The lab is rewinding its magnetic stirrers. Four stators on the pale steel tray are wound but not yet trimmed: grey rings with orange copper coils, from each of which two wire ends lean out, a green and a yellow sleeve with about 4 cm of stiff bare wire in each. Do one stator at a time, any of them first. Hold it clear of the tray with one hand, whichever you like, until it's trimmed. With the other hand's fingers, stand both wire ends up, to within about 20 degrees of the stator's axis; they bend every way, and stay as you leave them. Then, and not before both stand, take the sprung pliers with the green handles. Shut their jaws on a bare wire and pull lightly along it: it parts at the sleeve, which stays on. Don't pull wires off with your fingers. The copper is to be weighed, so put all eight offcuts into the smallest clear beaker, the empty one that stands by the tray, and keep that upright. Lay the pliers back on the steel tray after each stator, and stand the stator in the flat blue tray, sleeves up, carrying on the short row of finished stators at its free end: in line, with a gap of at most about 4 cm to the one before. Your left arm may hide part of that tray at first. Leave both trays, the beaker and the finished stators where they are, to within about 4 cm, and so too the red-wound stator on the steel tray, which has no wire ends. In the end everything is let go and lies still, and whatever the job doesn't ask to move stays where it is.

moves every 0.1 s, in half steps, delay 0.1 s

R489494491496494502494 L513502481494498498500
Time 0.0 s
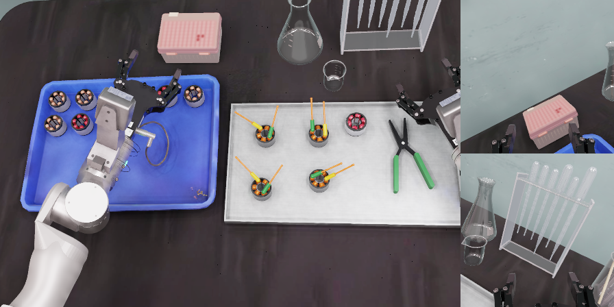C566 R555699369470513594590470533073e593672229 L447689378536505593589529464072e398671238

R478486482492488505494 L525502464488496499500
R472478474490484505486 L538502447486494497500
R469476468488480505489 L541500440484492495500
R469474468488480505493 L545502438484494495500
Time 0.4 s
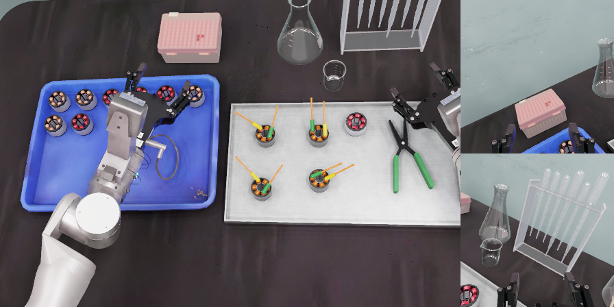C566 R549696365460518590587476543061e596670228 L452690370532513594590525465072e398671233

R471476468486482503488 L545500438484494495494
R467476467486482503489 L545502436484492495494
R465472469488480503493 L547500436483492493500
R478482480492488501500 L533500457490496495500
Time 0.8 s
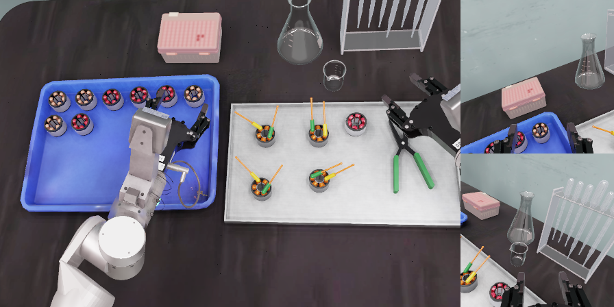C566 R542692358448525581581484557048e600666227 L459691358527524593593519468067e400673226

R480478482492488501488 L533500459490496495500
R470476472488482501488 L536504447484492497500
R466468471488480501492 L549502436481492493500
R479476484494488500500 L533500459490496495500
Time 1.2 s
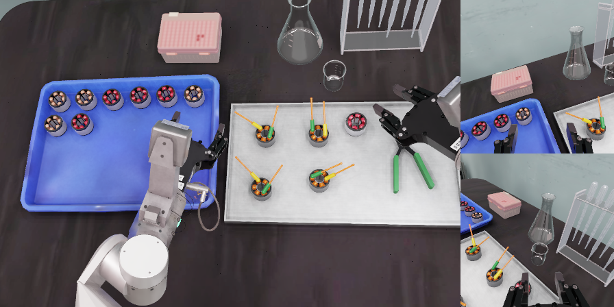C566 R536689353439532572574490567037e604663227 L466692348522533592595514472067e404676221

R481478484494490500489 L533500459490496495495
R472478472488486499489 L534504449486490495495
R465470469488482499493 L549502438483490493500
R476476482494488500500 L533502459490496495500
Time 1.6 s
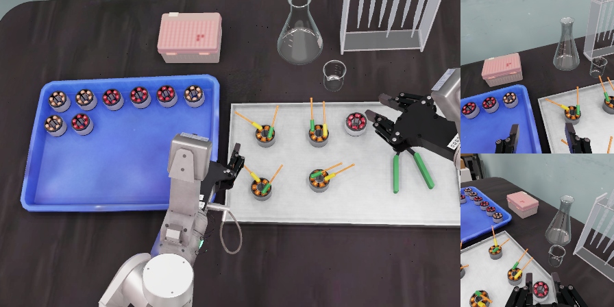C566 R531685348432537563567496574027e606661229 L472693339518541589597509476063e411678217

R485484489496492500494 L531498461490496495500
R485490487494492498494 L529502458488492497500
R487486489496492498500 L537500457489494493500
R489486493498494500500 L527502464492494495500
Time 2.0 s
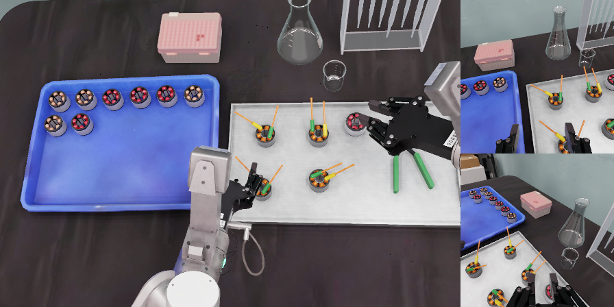C566 R528683345428540557562499579021e606659230 L478693330515547587598505480062e419680212

R492492495498496500500 L518502472492496497500
R494496496 L518500478494496496500
R498496498 L513500483496496498500
L513500483496498498500
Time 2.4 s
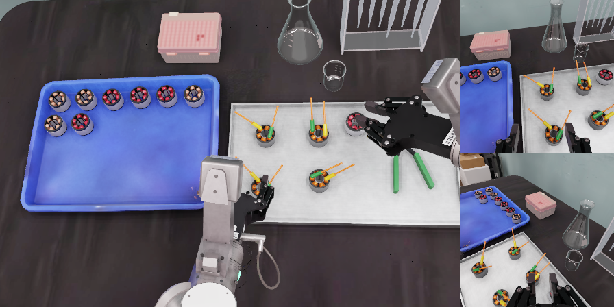C566 R526681344427540555560500580021e607659231 L482693325513551585599502483062e425681209

L509500485496498498500
L509500487
L509500487496498498500e502502506
L509500487e501502508
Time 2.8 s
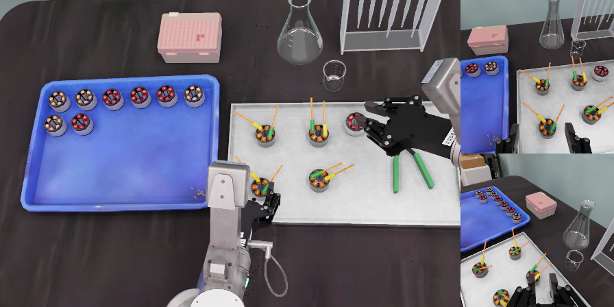C566 R526681344427540555560500580021e607659231 L484694322513554583599500485062e428681207

L506496496
hold
hold
hold
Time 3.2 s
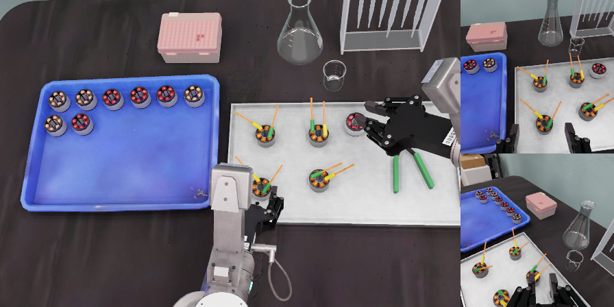C566 R526681344427540555560500580021e607659231 L485694321513555583599500485062e427681208

L502516504500498500495
L505534508500498500495
L507558509
L507570511
L505560510
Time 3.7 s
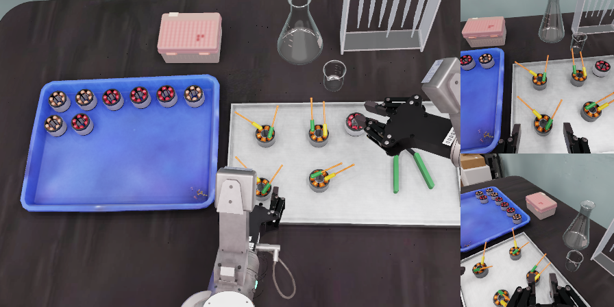C566 R526681344427540555560500580021e607659231 L486702323512554583599499486058e427681209

L505554518498502502494
L508554529500502502494e495506533
L503546532500500502492e497506536
L502532530500500502495
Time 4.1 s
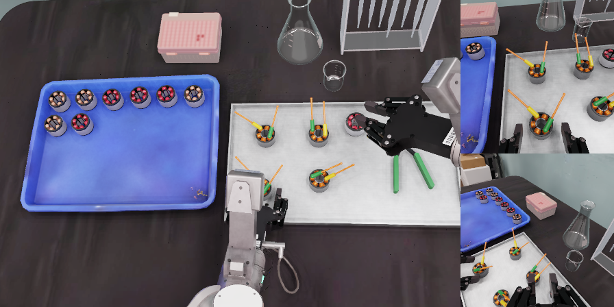C566 R526681344427540555560500580021e607659231 L487713327512554583599500486052e426681212

L503514518500500500460
L502504506500500500460
L502500502500500498463
L502500502500500498467
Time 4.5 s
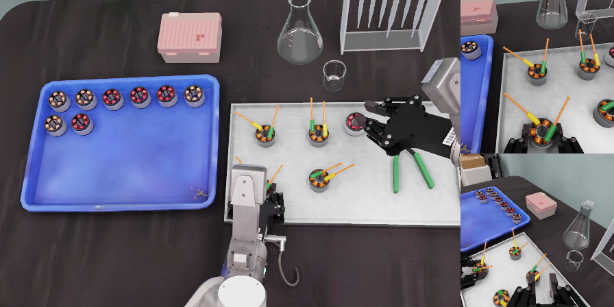C566 R526681344427540555560500580021e607659231 L487715330512554583599500486034e426682215

L500500502500500500467
L500500502500500500467
L500476500
L500450500
L504430506502506498490
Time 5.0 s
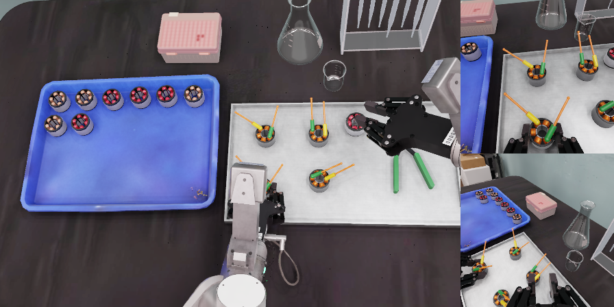C566 R526681344427540555560500580021e607659231 L488713329512555583599500485034e426682216

L507426511502512498490
L510446521502522500490
L516468525502532500490
L512482529502536502490e429484562
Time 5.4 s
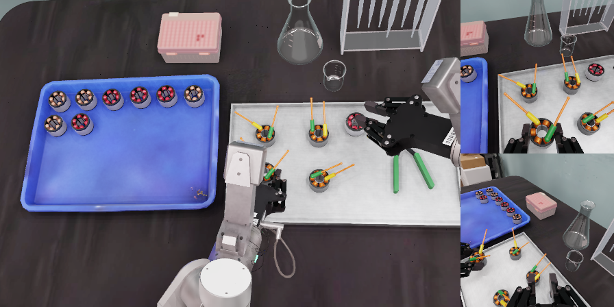C566 R526681344427540555560500580021e607659231 L491702331524555580596499472034e423681220

L513484533502538502490
L511486535504538504490
L511488533502538504490
L513490531502540502490
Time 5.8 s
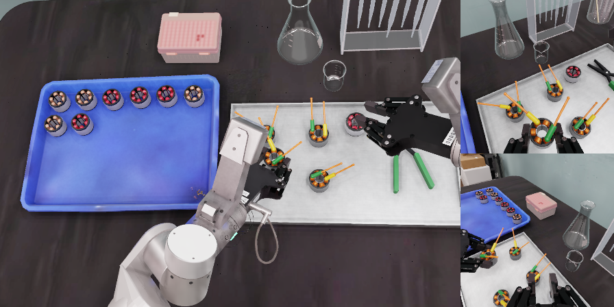C566 R526681344427540555560500580021e607659231 L495700336545555570584499446034e409677233

L513488533502540502490
L511492533502538504490
L513490535502538502490
L513492533502538502490
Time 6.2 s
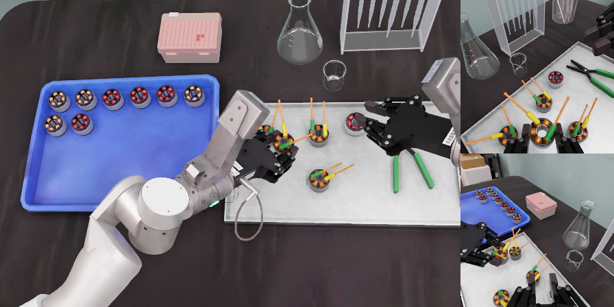C566 R526681344427540555560500580021e607659231 L500698341565554553565498424034e400669248

L511490535502538502490
L513492535502538502490
L511492537502538504490
R492506501504500506494 L513492535502538502490
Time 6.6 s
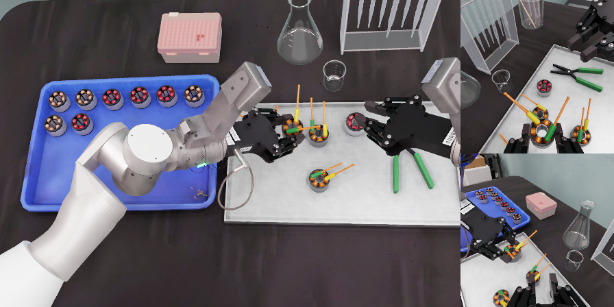C566 R526681344427540555560500580021e607659231 L504697346577554533540499408034e399660261

R484512499509498513494 L517490535502538502490
R480526498509498517489 L513494531502530502490
R480528496507498515491 L510492525502522502490
R482526495507498513495 L507496517500516502490
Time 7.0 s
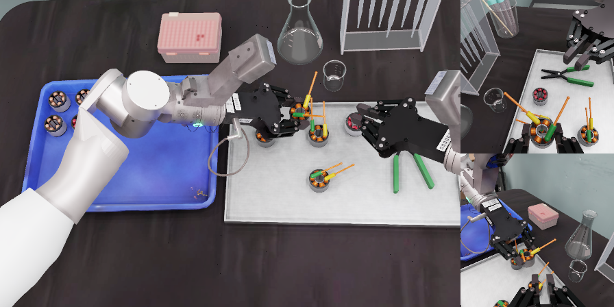C566 R523682344423529556559499581010e604662230 L507695351583554513515500401034e405653274

R486520497507498511500 L505498514500514500490
R490520497503500508500 L505498510500510500490
R490516499503500508495 L503500510500508502490
R490514499505500508495 L507498509500510500490
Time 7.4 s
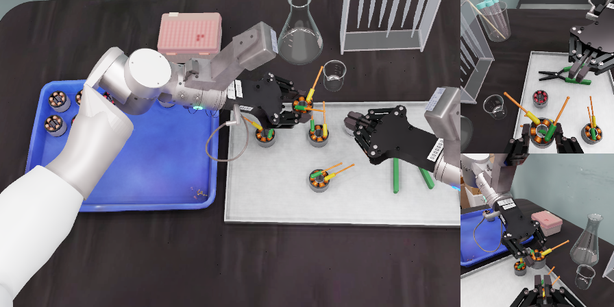C566 R520684344420520557558500582003e601665229 L508694353584554505506500400034e410650279

R488518497505500510500 L505498510500512500490
R490516497505498508500 L503500508500508500490
R494514498 L500500506
R500506500 L500500502
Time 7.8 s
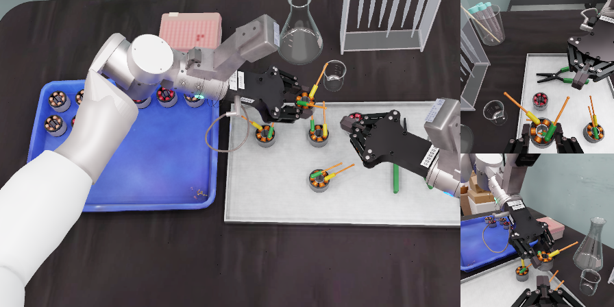C566 R519686343419514557557500582000e599668229 L509694355584554499499500400034e414648282

hold
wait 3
R487508511
R476514522
R462506529
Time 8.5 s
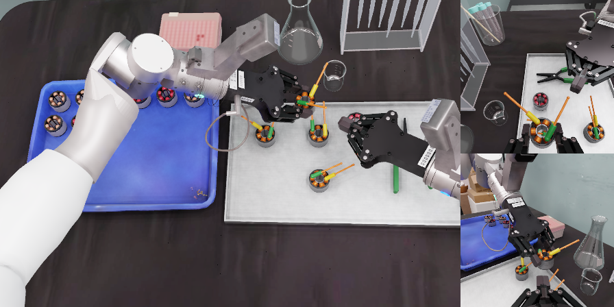C566 R517688345419514556557500582000e597669230 L509694355584554499499500400034e414648282

R458498531
R466478525
R477462518
R477456518
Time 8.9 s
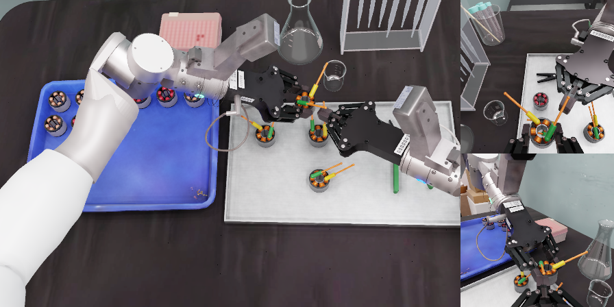C566 R510687349419514556557500582000e593671235 L509694355584554499499500400034e414648282

R474460520
R468470523
R464478525
R493492515
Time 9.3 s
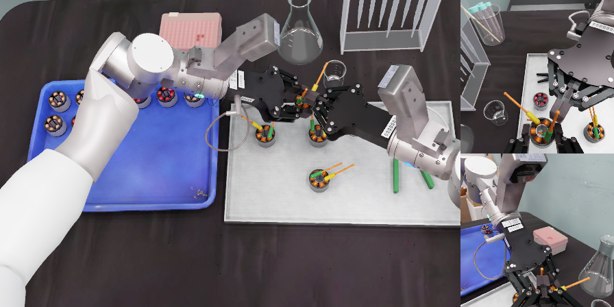C566 R505681353419514556557500582000e591671239 L509694355584554499499500400034e414648282

R525500506
R546516522
R551530540
R544526545
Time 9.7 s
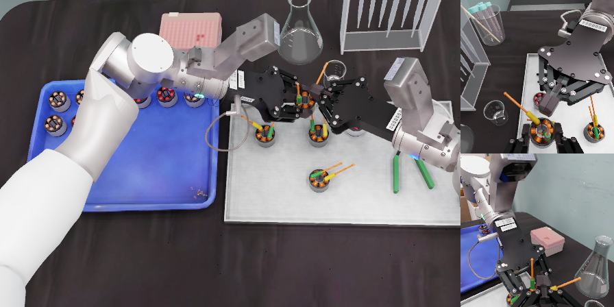C566 R509682356418514556556500583000e590670242 L509694355584554499499500400034e414648282

R536518543
R534518545
R507514540
R478506532
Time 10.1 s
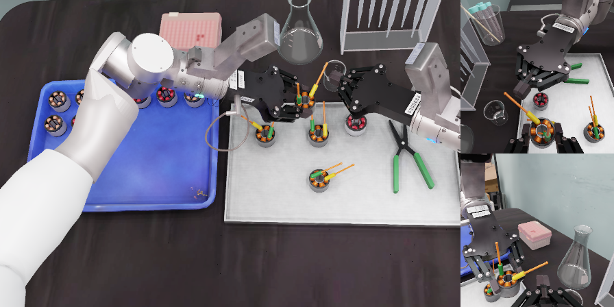C566 R516687365419514556557500582000e588669247 L509694355584554499499500400034e414648282

R471484508
R481468493
R484464481
R486472475
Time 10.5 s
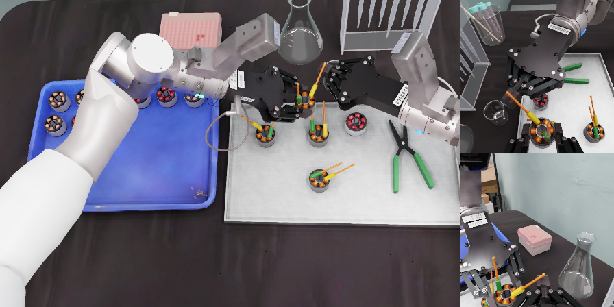C566 R512684366419514556557500582000e586669249 L509694355584554499499500400034e414648282

R481480469
R479486468
R508494469498502500514
R538498475498502500505
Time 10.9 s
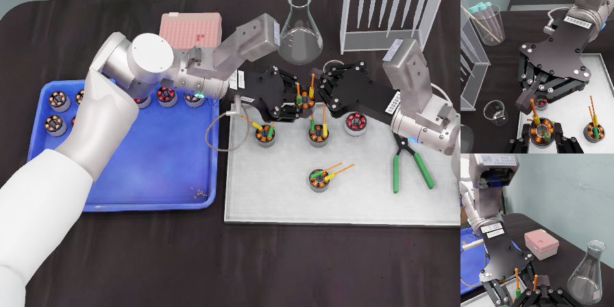C566 R508680360419514556557500582001e589669245 L509694355584554499499500400034e414648282

R547510480496510494505
R536516479493516491500
R532524471489522487509
R538530469487526485508
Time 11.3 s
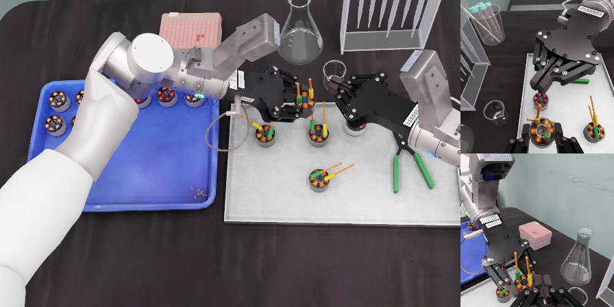C566 R516681357425520563564500577006e594669238 L509694355584554499499500400034e414648282

R539532463485526485513
R541532463483528485509
R539530463483528487513
R537530463483528487509
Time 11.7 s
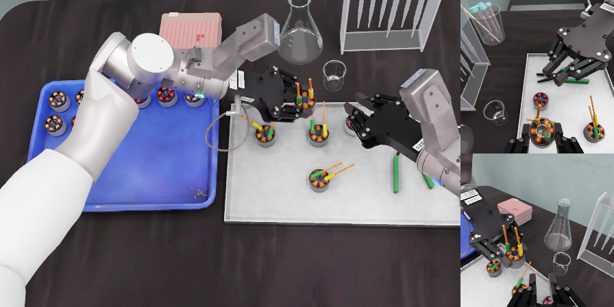C566 R525688351442535574579500562020e598668228 L509694355584554499499500400034e414648282

R539532463481528489513
R537528463481528489510
R535528465479528492514
R533526465479528494509
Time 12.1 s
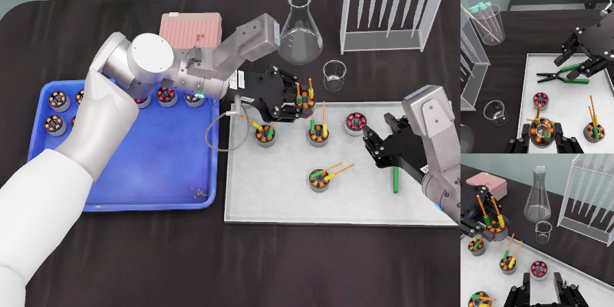C566 R534694344463550578590499543035e597670221 L509694355584554499499500400034e414648282

R535526467482530495513
R530524470482526497509
R516518479488516499506
R515512485492514499509
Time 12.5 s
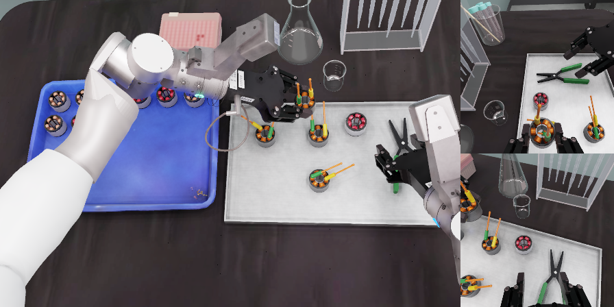C566 R541699338480561576597500525049e590675217 L509694355584554499499500400034e414648282

R519514482490514499508
R513512483490512501505e490506499
R511510487492510501500e498500502
R509508491494508498500
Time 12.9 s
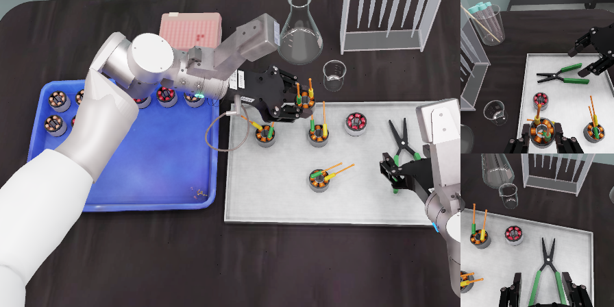C566 R545702335488567574599500516057e586677216 L509694355584554499499500400034e414648282

R509504493496508498505
R507504493496506500505e500500504
R509506491494506500500e506496505
R511506493494506498500
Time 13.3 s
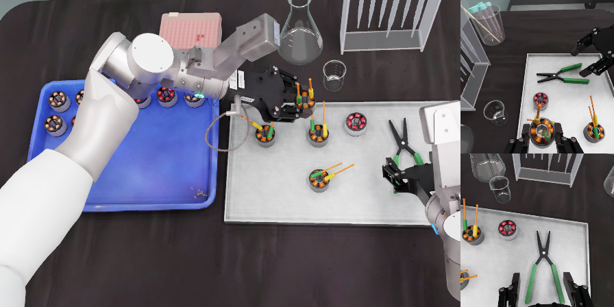C566 R547704333492570571599500511061e585678216 L509694355584554499499500400034e414648282

R504502498
hold
hold
hold
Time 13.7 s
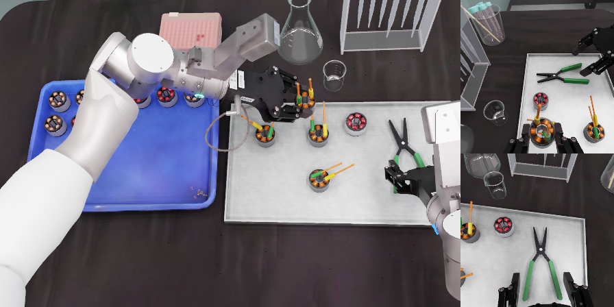C566 R548704333494571570600500509061e585678217 L509694355584554499499500400034e414648282

R502512506
R503524510
R503540514
R503546518e523486516
R503544512e523486514
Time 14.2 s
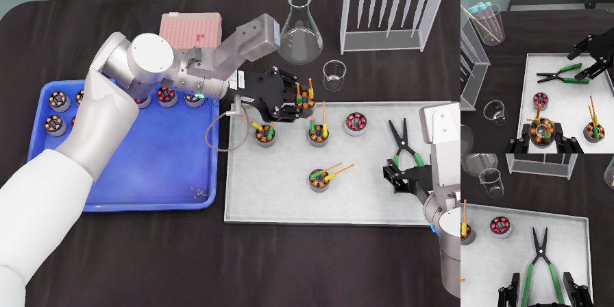C566 R548710335493571570600501509061e586678217 L509694355584554499499500400034e414648282

R505538508
R502522504500500498475
R502508500500500498475
R500500500500500500484
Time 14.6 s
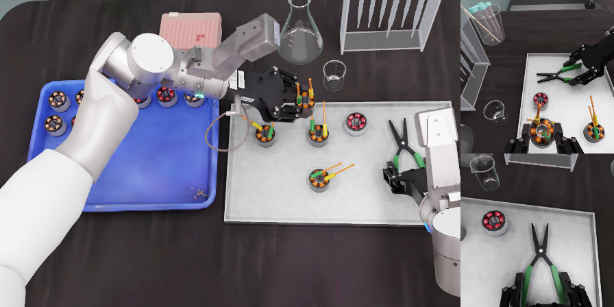C566 R548716337494571570600500508049e589676219 L509694355584554499499500400034e414648282

R500500500500500500493
R502500500500500500494
R502500500500500500494
R500500500500500500504
R500478500
R500458500
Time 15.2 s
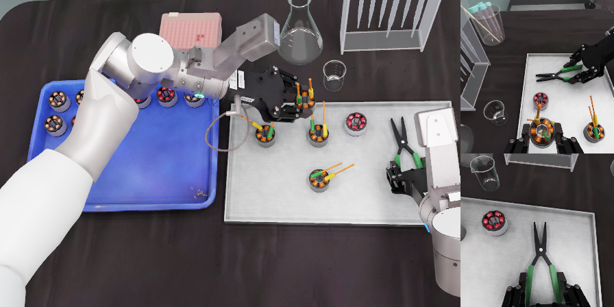C566 R548715336494571570600500509043e589676219 L509694355584554499499500400034e414648282

R490422503502496500500
R482400501502492500500e510492529
R460396501506480500500e527478542
R448408498508470495500
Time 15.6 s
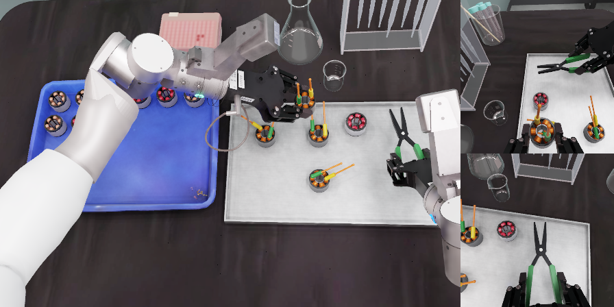C566 R545701335491572569599500513043e589675223 L509694355584554499499500400034e414648282

R437424493505464494500
R433430495504462494500e541458559
R436436499504464494500e543448565
R442436503507466493500
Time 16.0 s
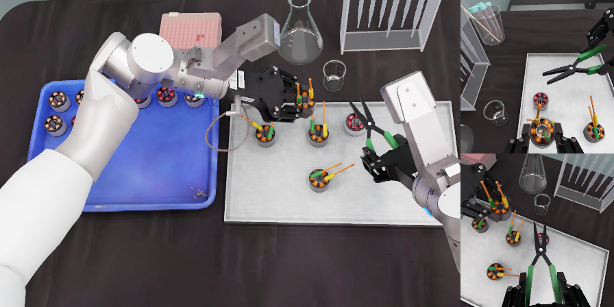C566 R532687333476571566593497538043e596669233 L509694355584554499499500400034e414648282

R452448502506474496500
R466460503504480496500e526454544
R482476503504490498500e518468527
R498488506
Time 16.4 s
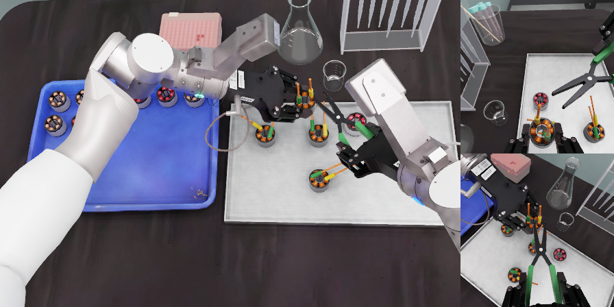C566 R523679333466570562584494553043e601661242 L509694355584554499499500400034e414648282

hold
hold
hold
R493498511
R486498521498498498500
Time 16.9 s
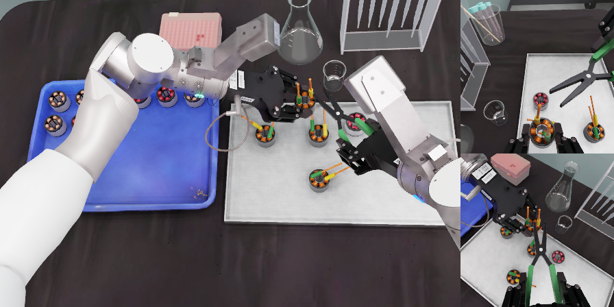C566 R523678334466570563584493553043e601660244 L509694355584554499499500400034e414648282

R482498528e493482541
R482494530e497474540
R494494521500502498490
R499496510
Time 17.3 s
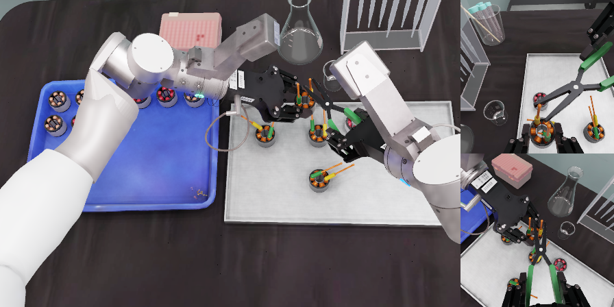C566 R520678338466571562584493554043e600657249 L509694355584554499499500400034e414648282

R496498502500500500460
R500500502500500500460
R500500500500500500468
R500500500500500500471
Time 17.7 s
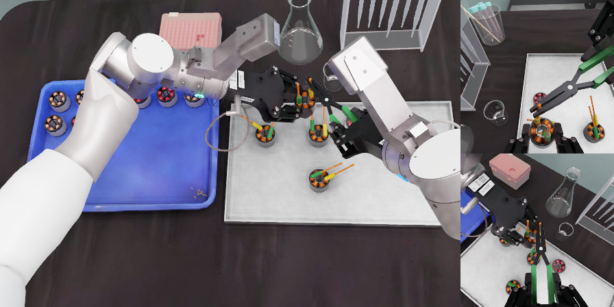C566 R519678339467571562584493554029e599657250 L509694355584554499499500400034e414648282

R500500500500500500471
R500500500500500500471
R500486498
R500472498
R496462498e513468517
R496458500e520460520
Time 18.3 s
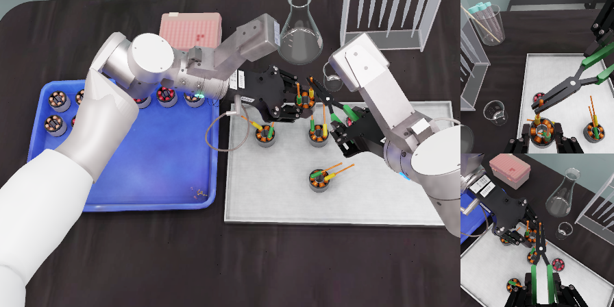C566 R519675339467572561584493553029e599657252 L509694355584554499499500400034e414648282

R507464507
R509470515
R519500533496500500490
R526526550494500500490e521454514
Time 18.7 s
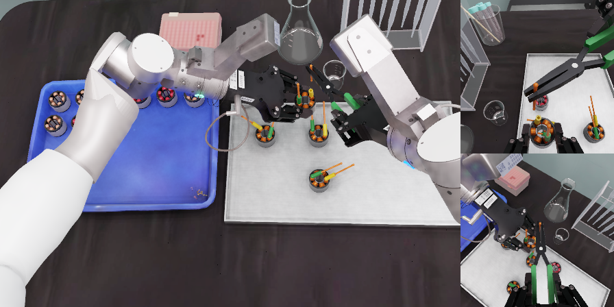C566 R520669340466572561584493554029e601651255 L509694355584554499499500400034e414648282

R523524536e525450512
R531522538496502496490
R528528548494500498490
R537536559494502498490
